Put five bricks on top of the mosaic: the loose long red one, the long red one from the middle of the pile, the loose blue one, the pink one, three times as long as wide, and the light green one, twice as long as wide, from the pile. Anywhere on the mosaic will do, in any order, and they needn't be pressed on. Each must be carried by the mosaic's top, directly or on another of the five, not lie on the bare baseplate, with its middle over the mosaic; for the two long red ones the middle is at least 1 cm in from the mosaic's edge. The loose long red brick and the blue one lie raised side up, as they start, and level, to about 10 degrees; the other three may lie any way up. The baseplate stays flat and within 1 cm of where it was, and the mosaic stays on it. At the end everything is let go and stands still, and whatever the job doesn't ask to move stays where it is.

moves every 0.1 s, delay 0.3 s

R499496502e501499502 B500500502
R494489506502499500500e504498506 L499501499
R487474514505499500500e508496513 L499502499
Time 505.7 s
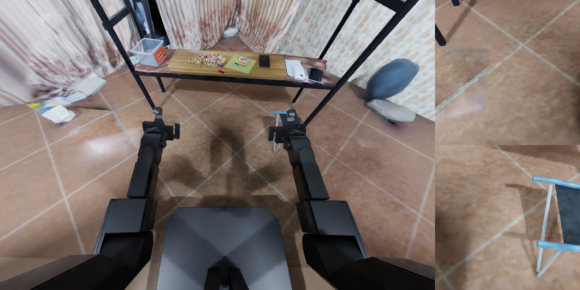C560 R577631350509554583599484500099e583606233 L442627351491551585599514502099e437606233

R478456522508497501500e513493523 L499501499
R474440526510496500500e518490530 L499501499
R469434523510495500500e521487534
R459433518510493502500e522483536 L500502499
R454435511509492503500e523480538
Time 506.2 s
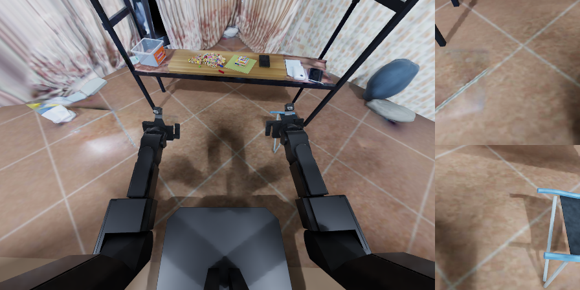C560 R572625353508552585599486499099e584605237 L442627351491551586599514502099e437606233

R451439502507491504500e524476539
R450446492505490504500e525472539
R451456482502489503500e525469538
R454468473497488502500e524467536
R460480465494488502500e523465534
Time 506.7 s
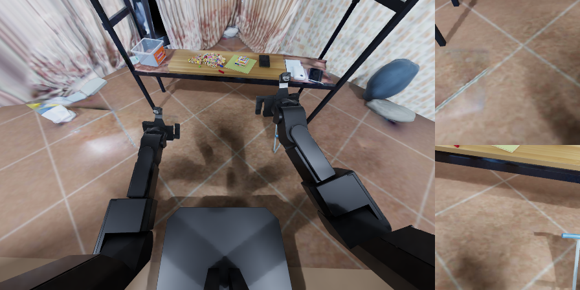C560 R552594359498542591600494505099e596595256 L442627351491551586599514502099e437606233

R469490460491489501500e522463530
R479502454487490499500e521463526
R489509451486492498500e520463523
R498513450484493496500e519464519
R506516450483494495500e517466515
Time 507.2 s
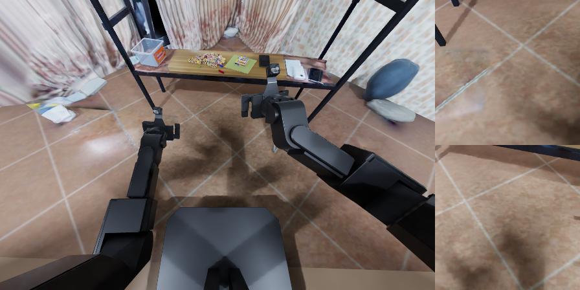C560 R535586344483554582598502519099e606579273 L442627351491551586599514502099e437606233

R512515453484496495500e515469512
R517515455484498494500e513472509
R519512460486499494500e511476507
R517509467488499495500e509480505
R514506475491500496500e507485503
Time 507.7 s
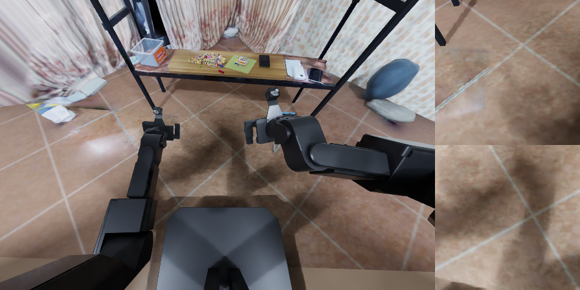C560 R538595320483578560597503524099e614564281 L442627351491551585599514502099e437606233

R509502486495500498500e504491502
R503499494e503495500
R503498499
R502498500
R502498500
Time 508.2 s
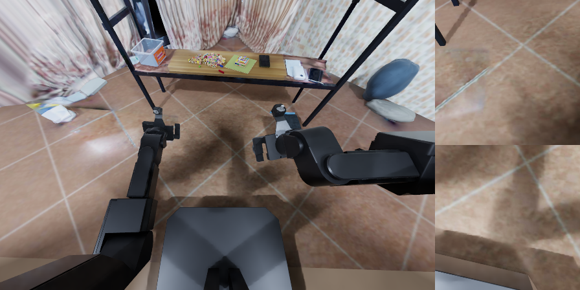C560 R544600307488589545597501523099e617557284 L442627351491551585599514502099e437606233

R502498500
R501498500
R501498501
hold
hold
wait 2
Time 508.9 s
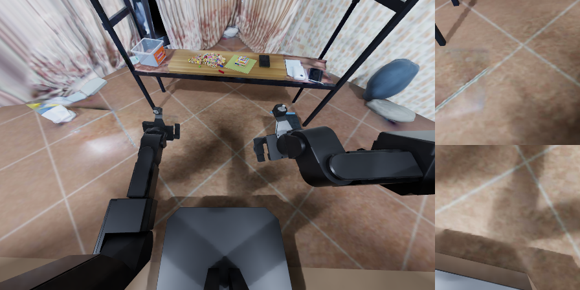C560 R544600307489588545597501523099e617556284 L442627351491551585599514502099e437606233

B505501500
B510503499
B514504499
B518505498
B520506498
B520506498
B520506498
B520506498
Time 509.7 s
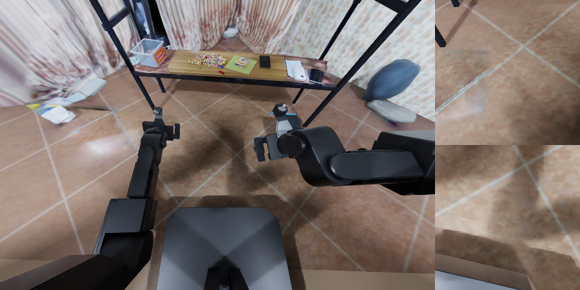C560 R542598306489588546598501521099e614555281 L440626352493551586599514500099e433605234

B520507498
B519507498
B519507498
B519506498
B520506498
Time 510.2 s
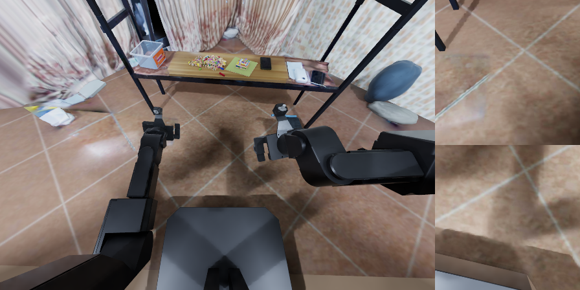C561 R542601305490588546598501521099e615557280 L440629352493551586599514500099e433607233

B520506498
B520506498
B520506498
B520507498
B520507498
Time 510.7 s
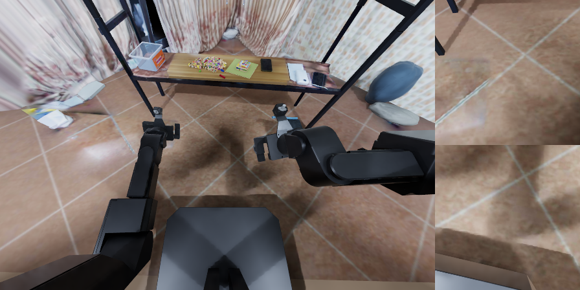C560 R542599309489588546598501522099e615556285 L440627354492551586599514501099e434606236

B520507498
B520506498
B520506498
B519506498
B519506498
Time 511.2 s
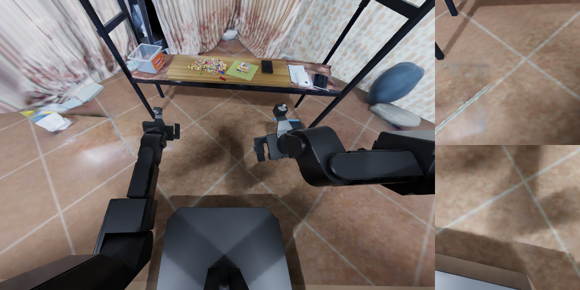C561 R542600306489588546597501522099e615557283 L439628351492551585599514502099e434607233

B519506498
B520506498
B520507498
B520507498
B520507498
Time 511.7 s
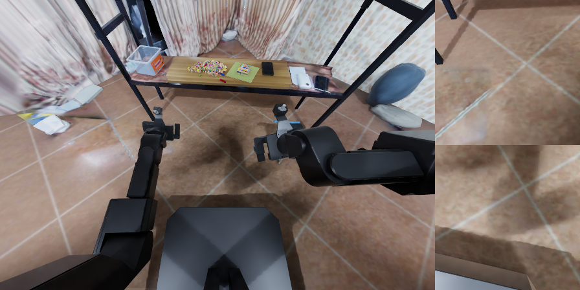C560 R542597307489588546598501522099e615553283 L439625352492551586599514501099e433603234

B520507498
B520506498
B520506498
B519506498
B519506498
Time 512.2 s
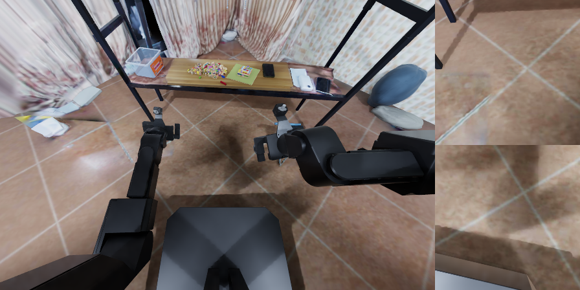C560 R543600306489588546598501522099e616557282 L441629352492551586599514501099e435607234

B519506498
B520506498
B520507498
B520507498
B520507498
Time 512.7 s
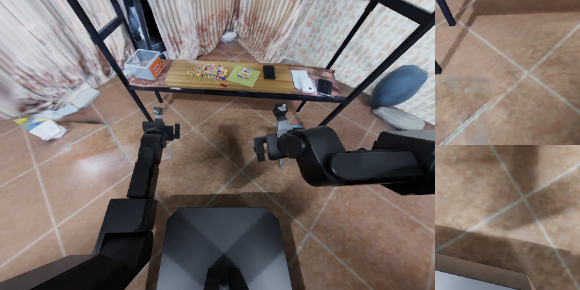C561 R542599308489588546598501522099e615556284 L439627353492551586599514501099e433606235

B520506498
B520506498
B519506498
B519506498
B519506498
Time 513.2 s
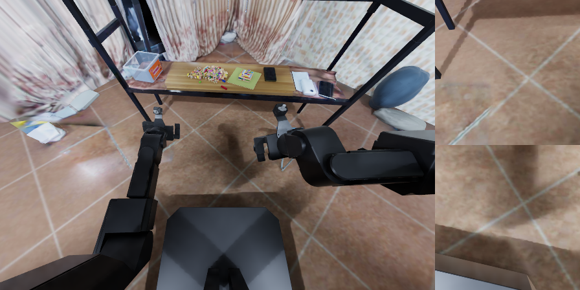C560 R542600308489588546598501522099e615556283 L439628353492551586599514501099e433606235

B519507498
B520507498
B520507498
B520506498
B520506498
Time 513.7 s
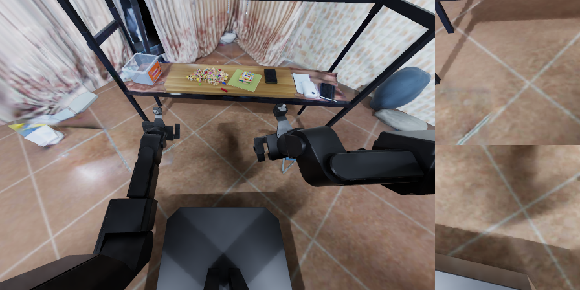C560 R545601307489588546598501522099e618558283 L443630353492551586599514501099e437608235

B520506498
B520506498
B520507498
B520507498
B519507498
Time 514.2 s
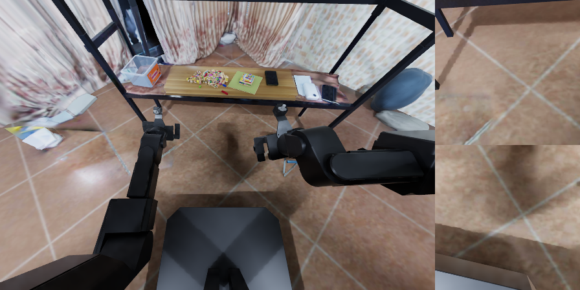C560 R540600306489588546597501522099e613557283 L437628351492551585599514502099e432607233

B519506498
B519506498
B519506498
B520506498
B520506498
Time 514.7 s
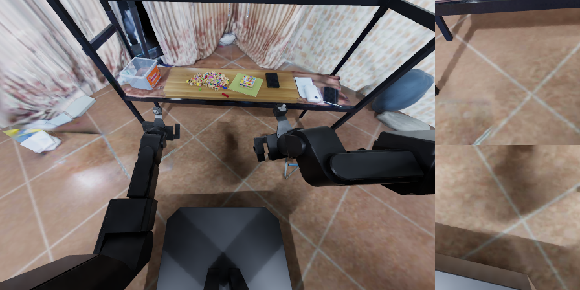C560 R540600306489588546598501521099e612557282 L437628352493551586599514500099e431607234

B520507498
B520507498
B520507498
B520506498
B520506498
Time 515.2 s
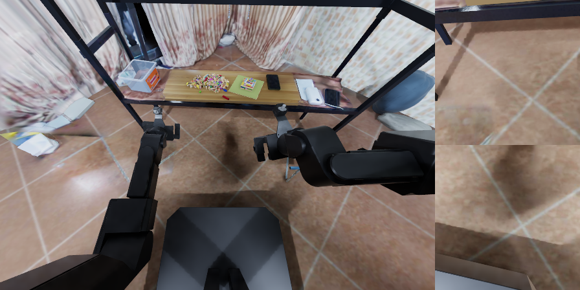C560 R542600306489588545597501523099e615557283 L440628351491551585599514502099e435607232

B519506498
B519506498
B519507498
B520507498
B520507498
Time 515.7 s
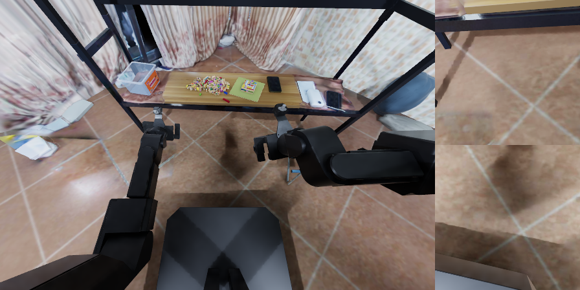C560 R543600307489588546597501522099e616557283 L440628352492551586599514501099e435607234

B520506498
B520506498
B520506498
B520506498
B520507498
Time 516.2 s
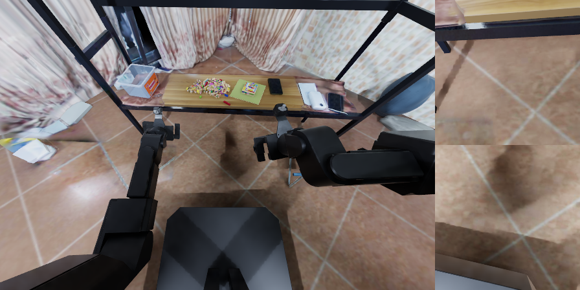C560 R541599307489588546598501521099e614556283 L439627354493551586599514500099e432606235

B520507499
B519507498
B519506498
B519506498
B519506498
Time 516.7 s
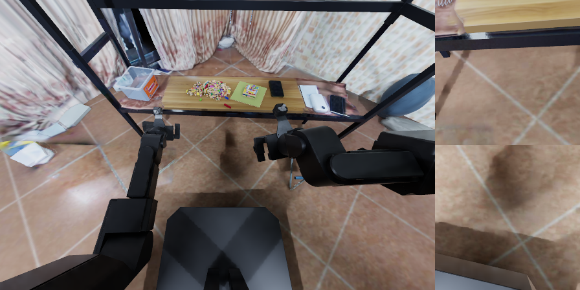C560 R542601305489588546598501522099e615557281 L440629351492551586599514501099e434607232

B520506498
B520507498
B520507498
B520507498
B520506498
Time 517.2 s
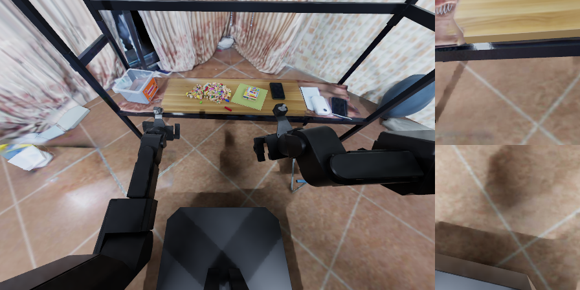C560 R542600307489588546598501522099e614557283 L439628353492551586599514501099e433607235

B520506498
B520506498
B520506498
B519507498
B519507498
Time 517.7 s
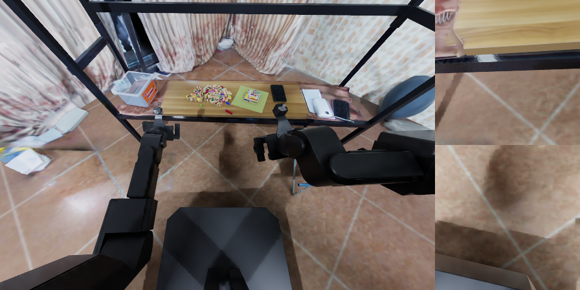C559 R541600308490588546598501521099e613556283 L439628355493551586599514500099e431607237

B519507498
B520506498
B520506498
B520506498
B520506498
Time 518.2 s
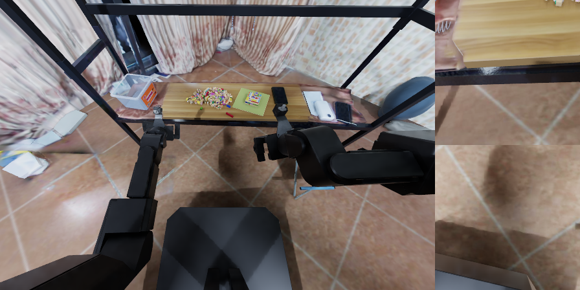C560 R539597305489588546598501521099e611553280 L437625351493551586599514500099e430604233

B520507498
B519507498
B519507498
B519507498
B520506498
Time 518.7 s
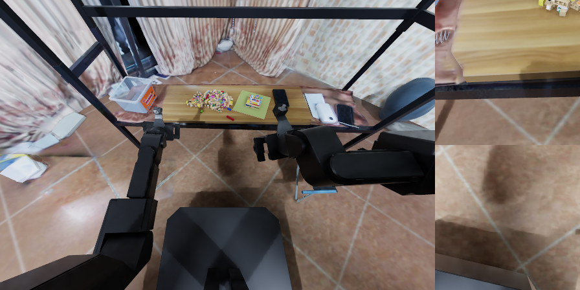C560 R538599303489588546598501522099e611556279 L436627348492551586599514501099e430606230

B520506498
B520506498
B520506498
B520506498
B520507498
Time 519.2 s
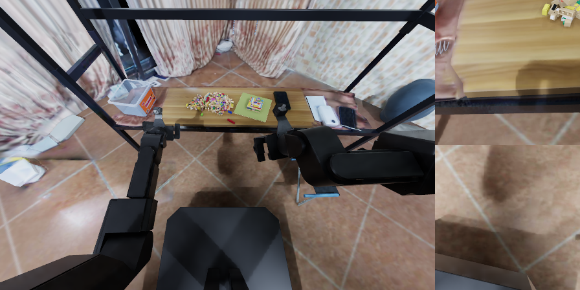C560 R541600308489588546598501522099e614557283 L439628353492551586599514501099e432607235

B520507498
B519507498
B519507498
B519506498
B519506498
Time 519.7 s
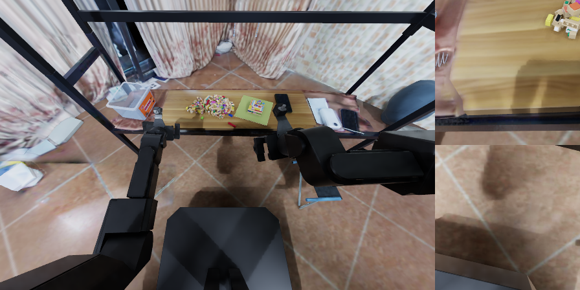C560 R546601304489588546598501522099e619558280 L444629350492551586599514501099e438608231

B520506498
B520506498
B520506498
B520507498
B520507498
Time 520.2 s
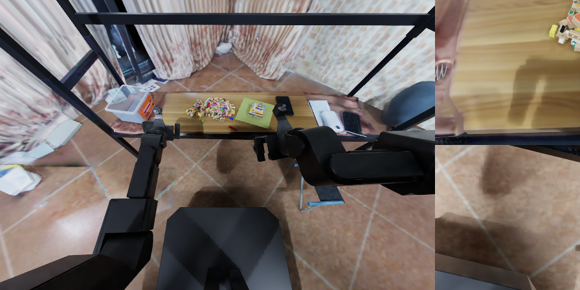C560 R537599309490588546598501521099e609556284 L435627356493551586599514500099e427606237

B520507498
B520507498
B519506498
B519506498
B519506498
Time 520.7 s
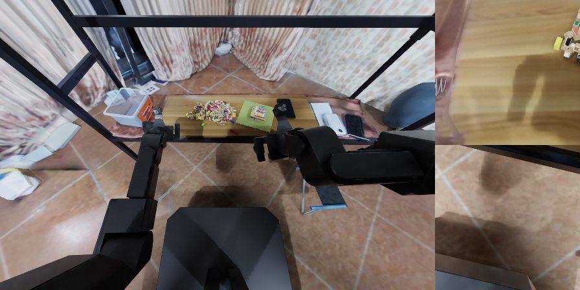C561 R539601302489588546598501522099e612558278 L437629347492551586599514501099e431608229

B519506498
B520507498
B520507498
B520507498
B520507498
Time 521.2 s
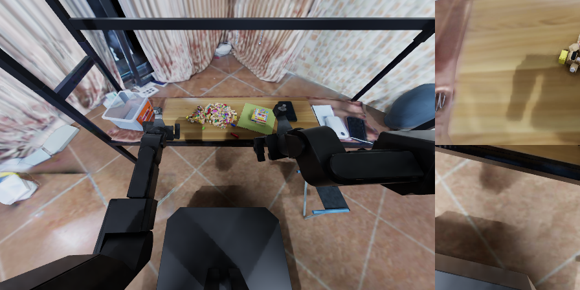C560 R544598307489588546598501522099e616554283 L441626352492551586599514501099e435605234

B520506498
B520506498
B520506498
B519506498
B519507498
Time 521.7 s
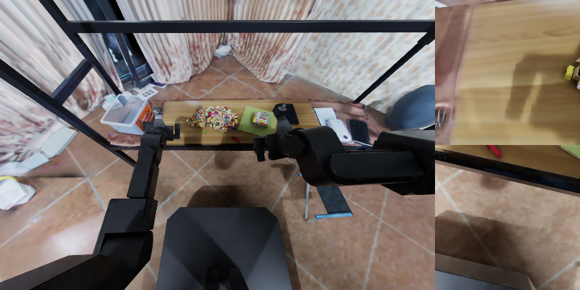C560 R543599306489588546598501522099e616556282 L440627352492551586599514501099e434606233

B519507498
B519507498
B520506498
B520506498
B520506498
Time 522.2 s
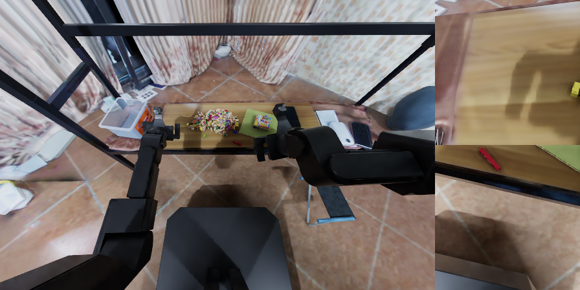C560 R540599308489588546598501522099e613556284 L438627353492551586599514501099e432606235

B520506498
B520507498
B519507498
B519507498
B519507498
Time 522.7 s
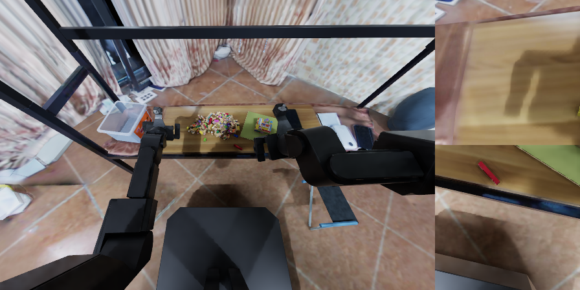C560 R543600307490588546598501521099e616556282 L441628353493551586599514500099e434606235

B520506498
B520506498
B520506498
B520506498
B520507498
